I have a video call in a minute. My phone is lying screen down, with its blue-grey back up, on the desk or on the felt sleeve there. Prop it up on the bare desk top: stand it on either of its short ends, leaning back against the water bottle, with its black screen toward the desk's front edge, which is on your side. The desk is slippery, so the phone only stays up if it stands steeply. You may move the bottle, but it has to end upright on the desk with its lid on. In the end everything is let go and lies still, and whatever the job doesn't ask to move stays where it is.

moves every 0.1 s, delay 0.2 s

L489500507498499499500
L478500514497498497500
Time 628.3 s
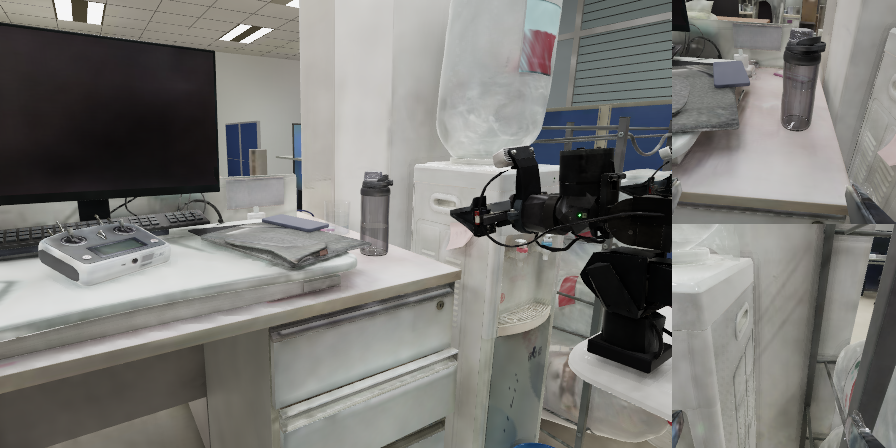C512 R681528496444505583583498556088 L557528417446510584584498554087

L471493520498498498500
L470485523500499500500
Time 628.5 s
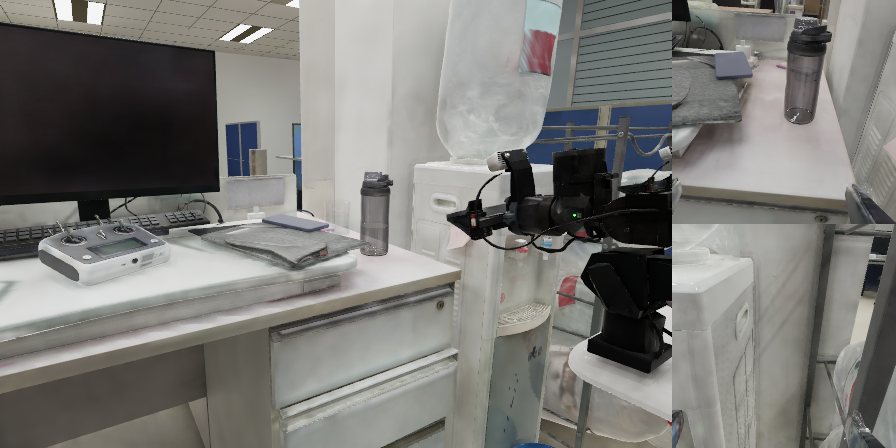C512 R681528496444505583583498556088 L555531418445516582583498556087

L470486522500499500500
L470488522499499500500
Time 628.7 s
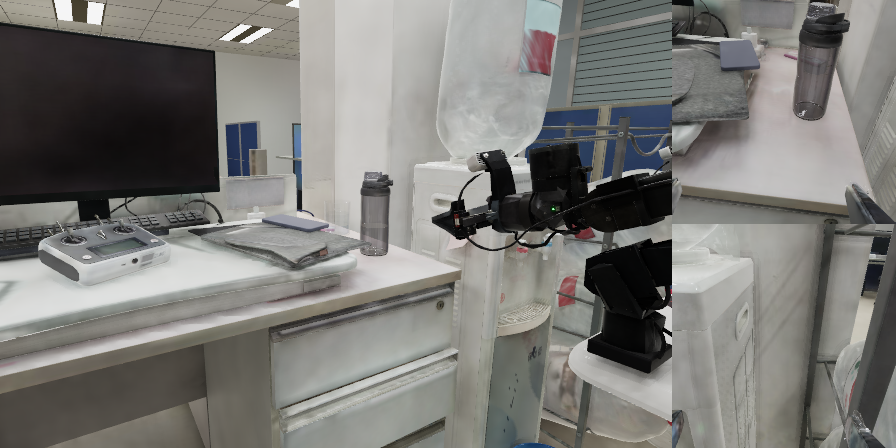C512 R681528496444505583583498556088 L549531422444521580582497558087

L469491522498498499500
L470492522498498499500
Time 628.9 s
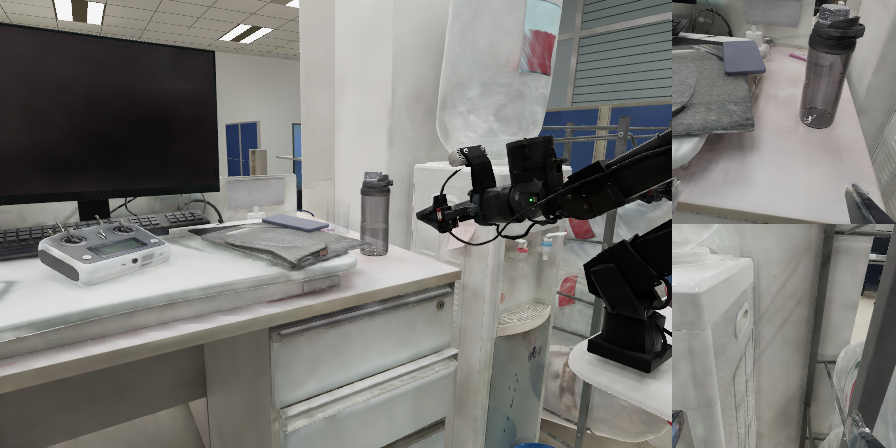C512 R681528496444505583583498556088 L543531426443523579581497559087

L469493521498498499500
L468494521497498498500
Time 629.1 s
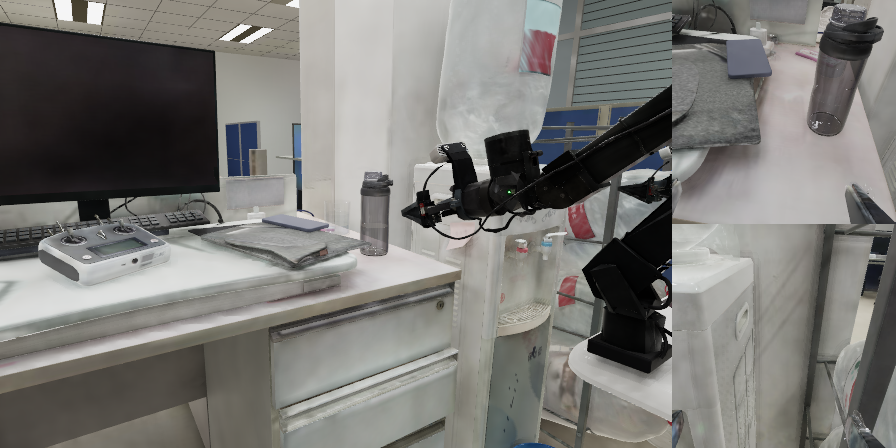C512 R681528496444505583583498556088 L538530430442526577580497560087

L469494521497498498500
L470496521496498497500
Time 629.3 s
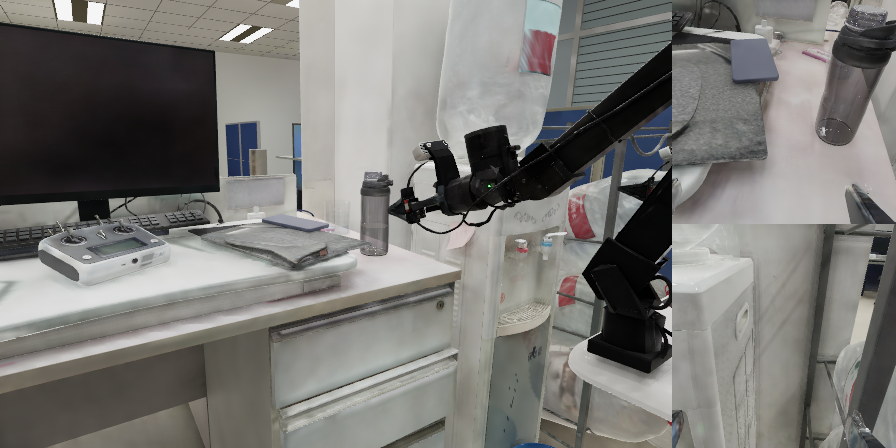C512 R681528496444505583583498556088 L531530434441529576578497562087

L469499520495498497500
L469499519495498497500
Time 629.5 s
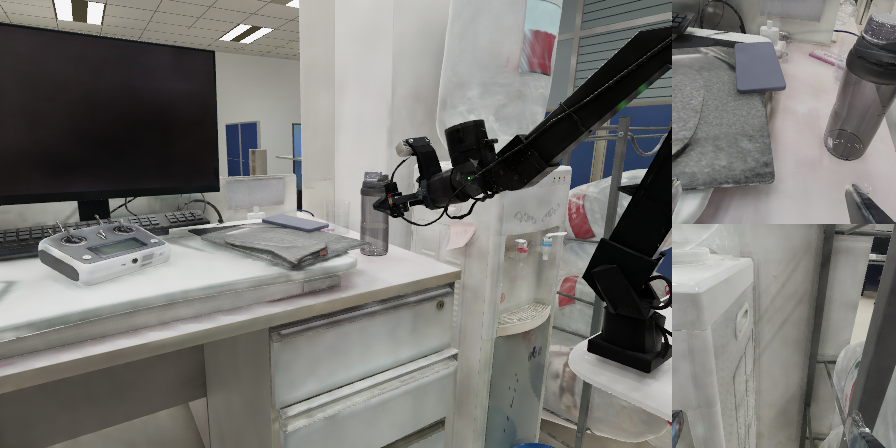C512 R681528496444505583583498556088 L526529438441532574578497563087

L469499518495497497500
L469499519495497496500
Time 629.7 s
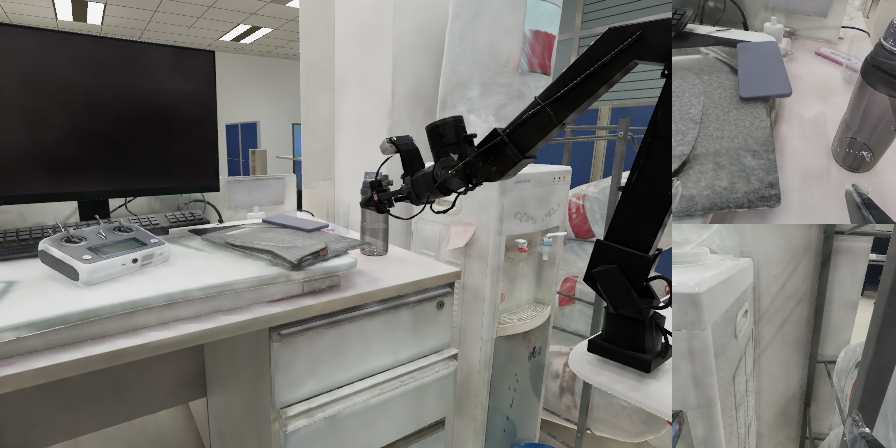C512 R681528496444505583583498556088 L520529442441535572577497564087

L469500518495497496500
L469500518495497496500
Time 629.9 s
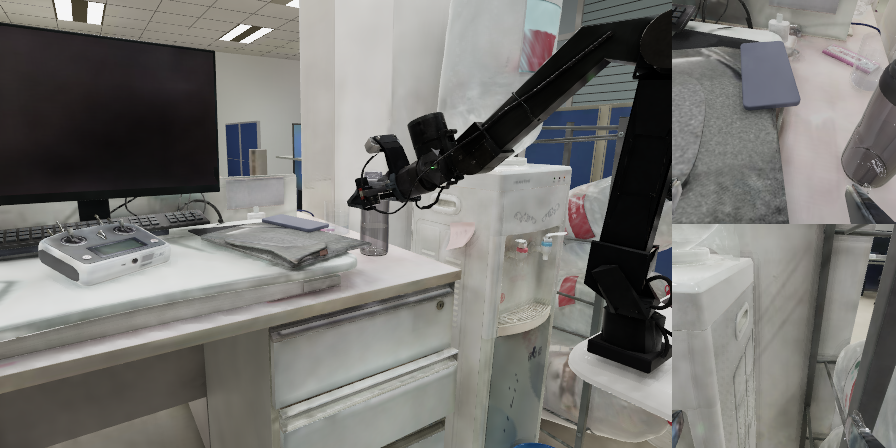C512 R681528496444505583583498556088 L514529446440539570576498565087

L469500519494497496500
L470500518495497496500
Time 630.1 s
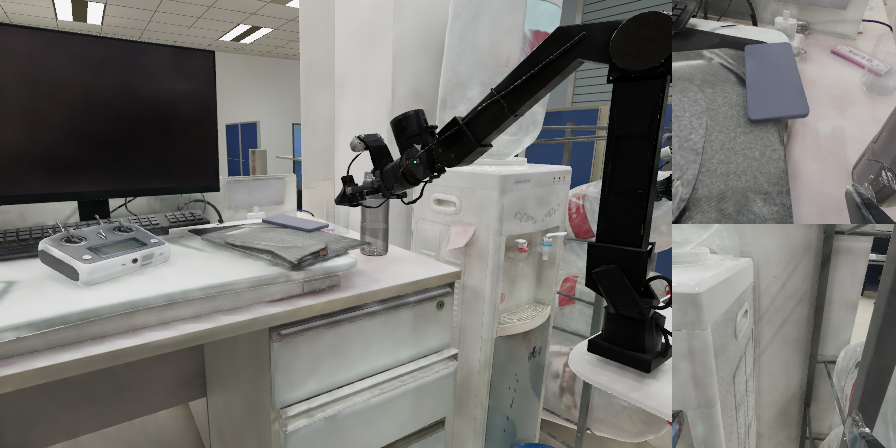C512 R681528496444505583583498556088 L508529450440543568574498567087

L470501519495497496500
L470503520495497496500
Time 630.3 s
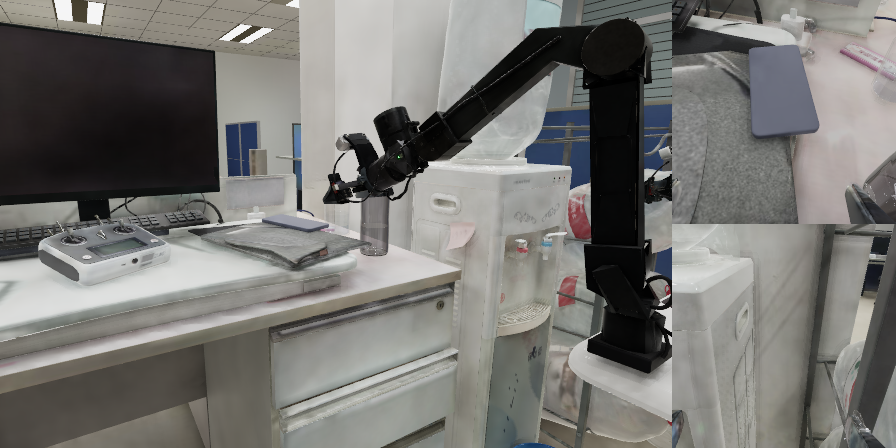C512 R681528496444505583583498556088 L502529455440546565573498568087

L472502520495497496500
L474504522495497496500
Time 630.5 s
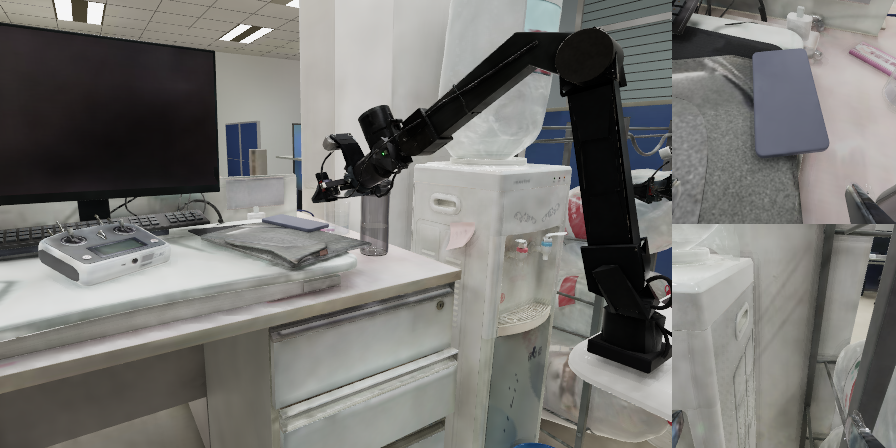C512 R681528496444505583583498556088 L496530459440550563572499569087

L475505524495496496500
L477507524495496496500
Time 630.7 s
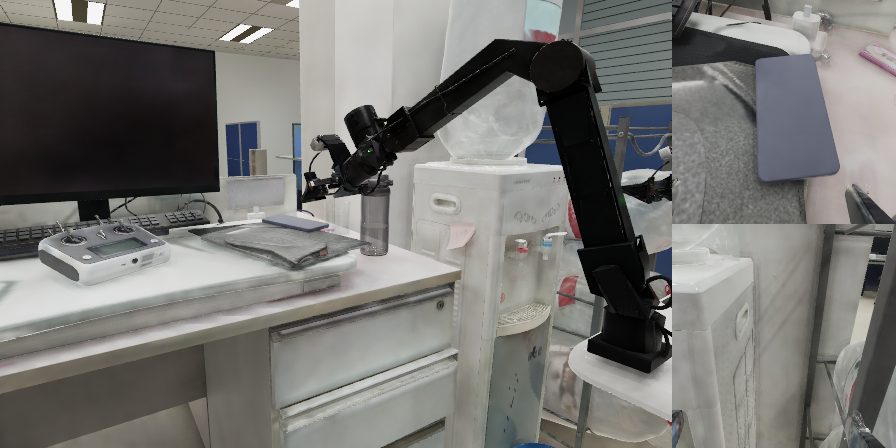C512 R681528496444505583583498556088 L491530463440553560571500570087

L482509526496496496500
L486510526497497496500
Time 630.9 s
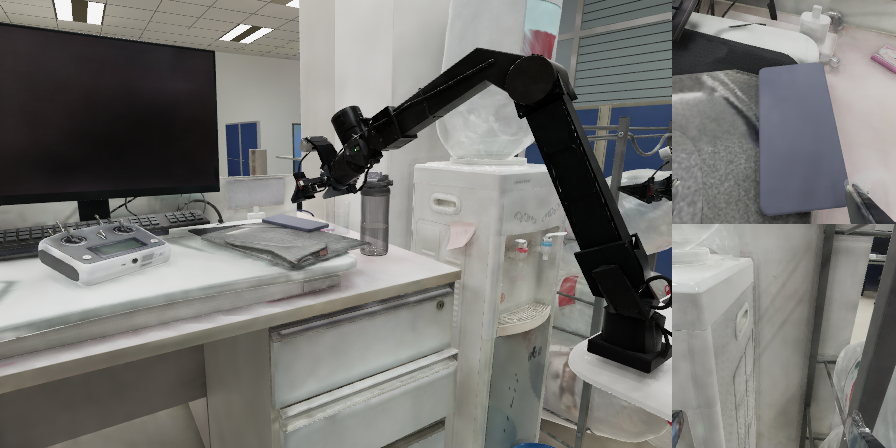C512 R681528496444505583583498556088 L485532468440556557569501572087

L490510522498497496500
L492508518498498497500
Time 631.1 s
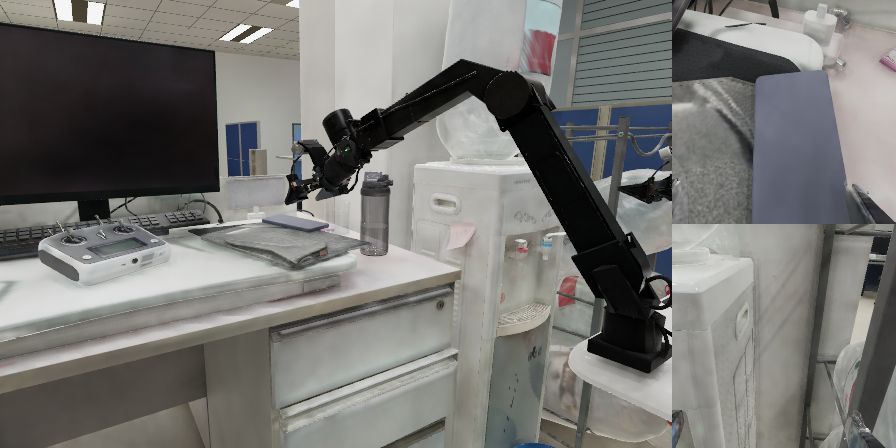C512 R681528496444505583583498556088 L482534473440559554568501574087

L493505513498498498500
L494503510
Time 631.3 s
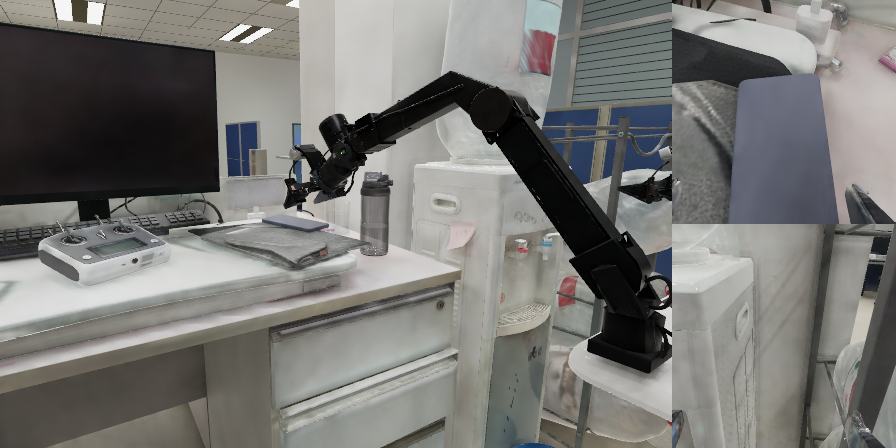C512 R681528496444505583583498556088 L480537478441561553567500574087

L496501509499498499500
L497500508
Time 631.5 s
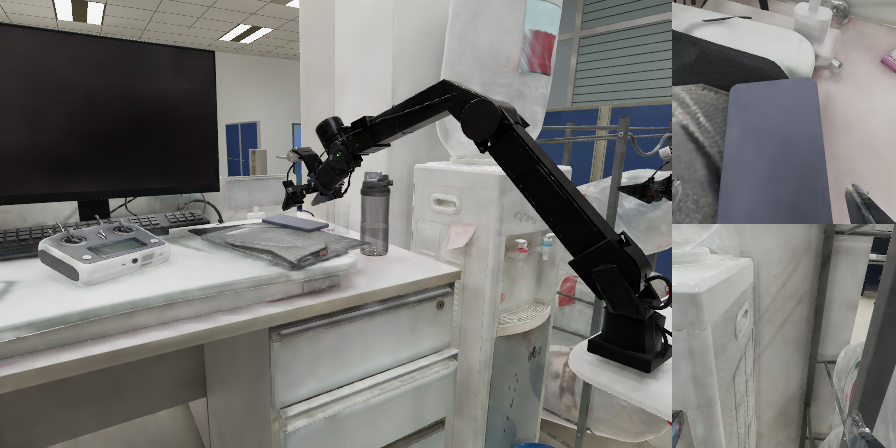C512 R681528496444505583583498556088 L479538481442562552567501574087

L498500506
L498500506500499499500
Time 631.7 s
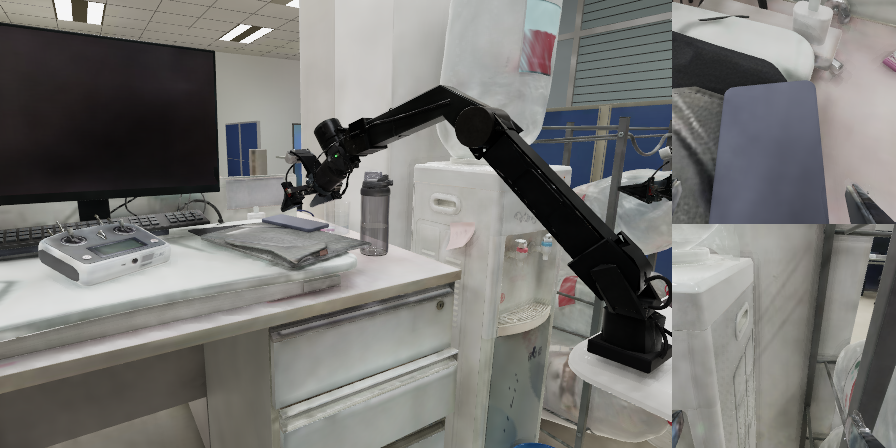C512 R681528496444505583583498556088 L478539483442563551566501575087

L497500506
L497500506500498499500
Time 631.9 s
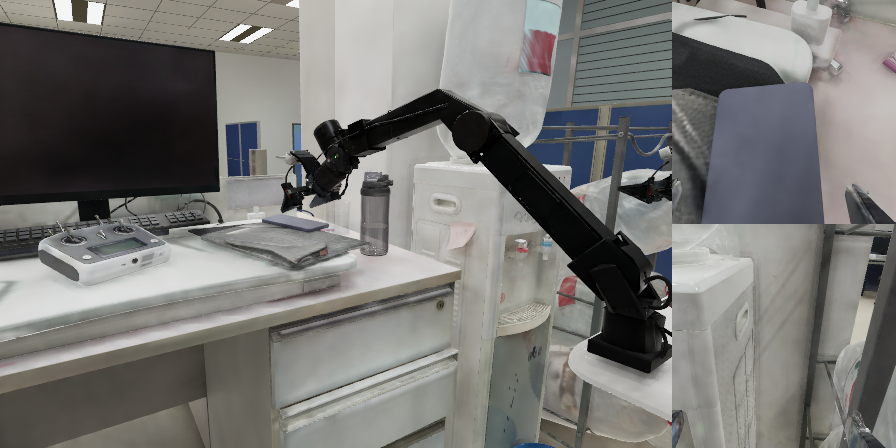C512 R681528496444505583583498556088 L478540484442563551566501575087

L499499503
L500497501
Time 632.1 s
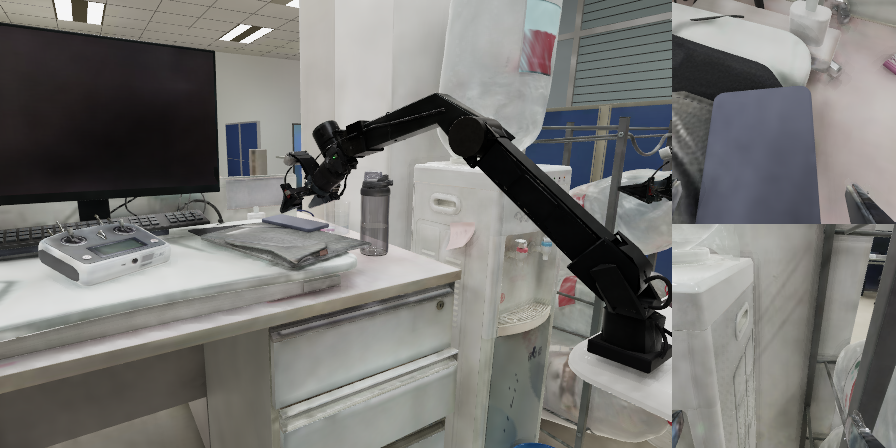C512 R681528496444505583583498556088 L477540486442564550566501575087

L500496500
L499495500
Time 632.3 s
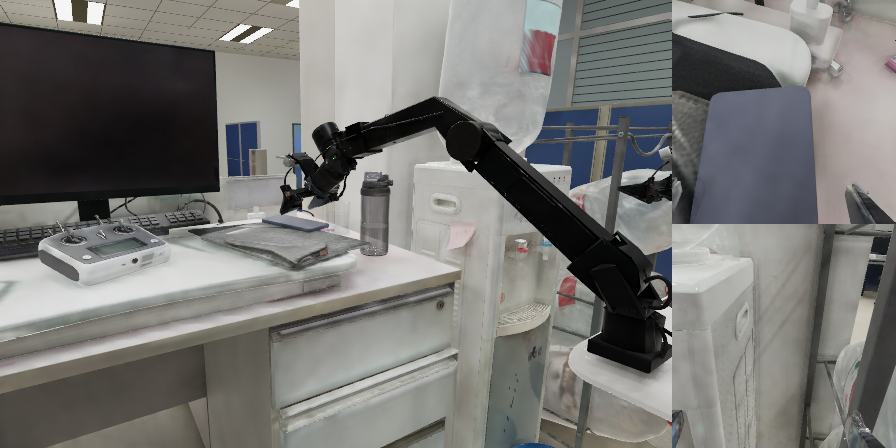C512 R681528496444505583583498556088 L477541486442564550565501576087

L500496500
L500496499
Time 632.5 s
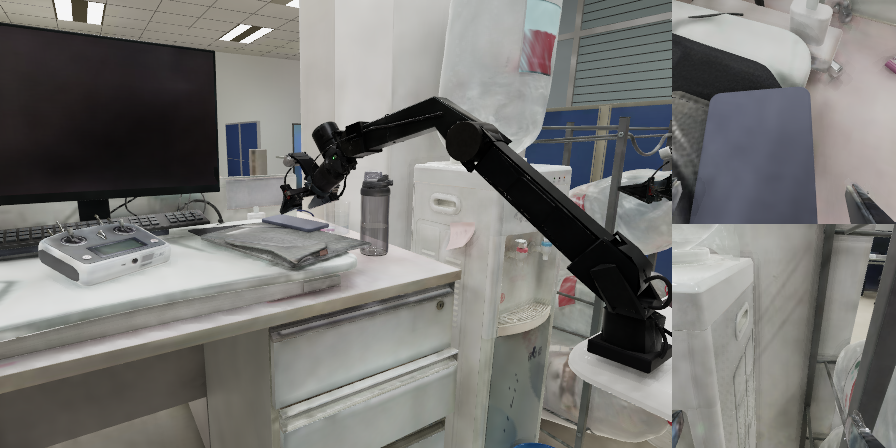C512 R681528496444505583583498556088 L477541486442564550565500576087

L500497500
L500497500
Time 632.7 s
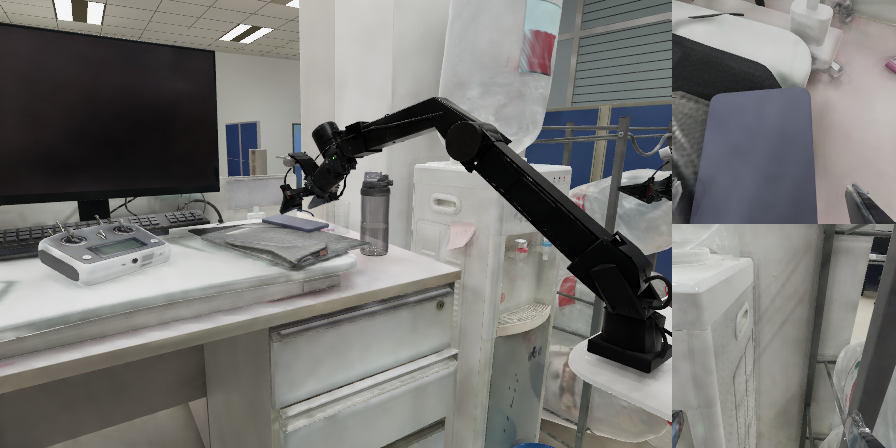C512 R681528496444505583583498556088 L477541486442564549565500576087

L500497500
L500497500
L500497500
L500497500
L500498500
L500498500
L500498500
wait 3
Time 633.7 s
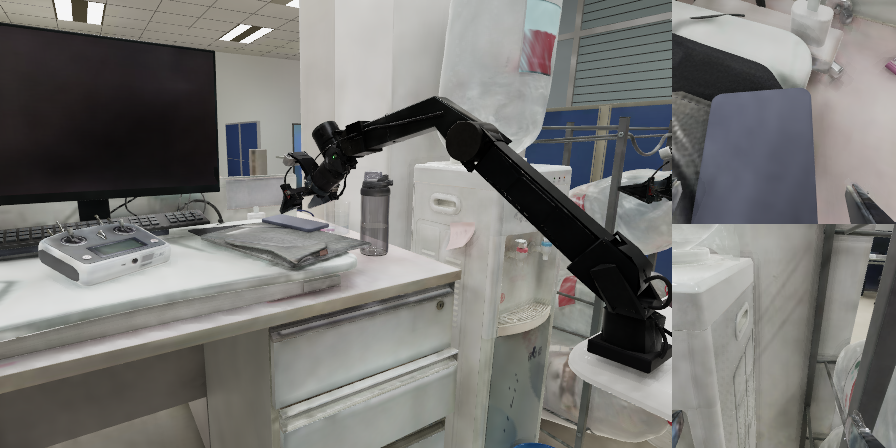C512 R681528496444505583583498556088 L477540486441564549565500576087

hold
L499506498
L498511496499499502500
L497511496
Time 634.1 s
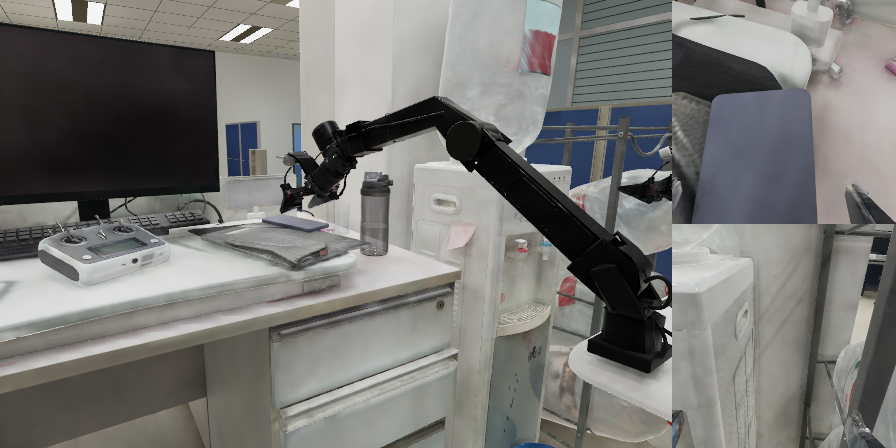C512 R681528496444505583583498556088 L477541486441564549565500576087

L496509498
L497506500
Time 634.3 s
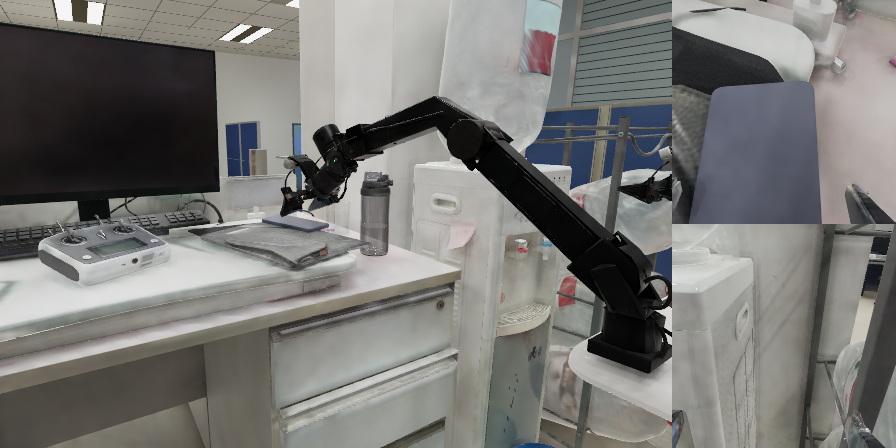C512 R681528496444505583583498556088 L477543485441564549564501577087

L497508500
L497510500
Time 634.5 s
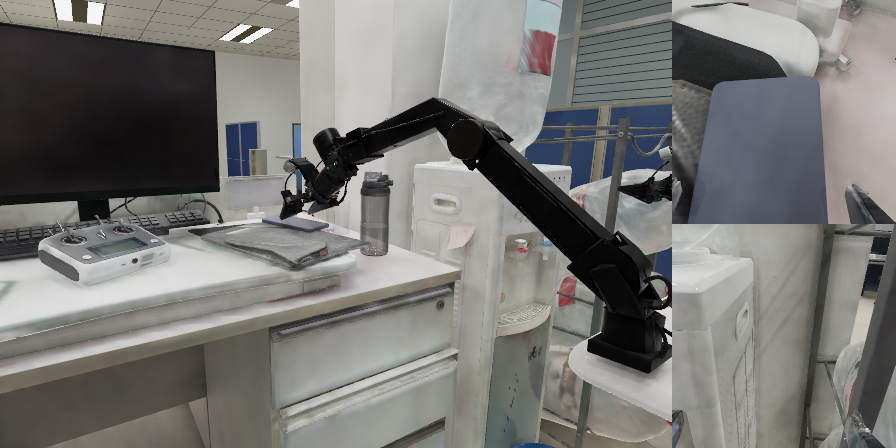C512 R681528496444505583583498556088 L477544485440564548564501577087

L497511500
L497514499
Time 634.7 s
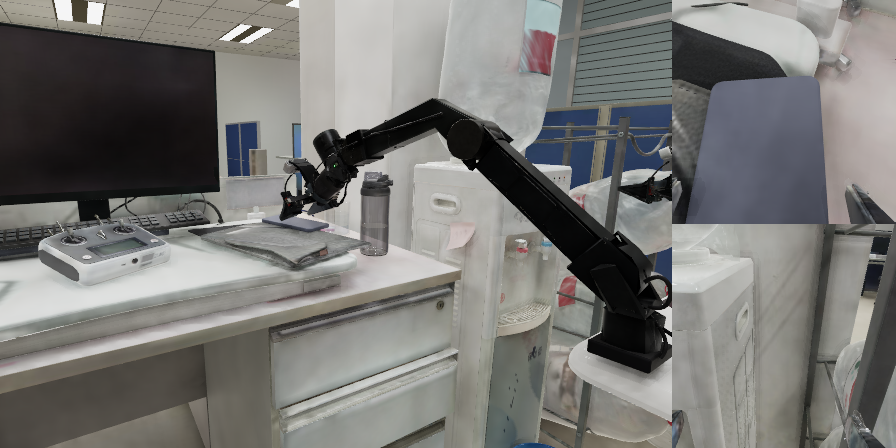C512 R681528496444505583583498556088 L477545485440563549564501577087

L497514499
L498511499
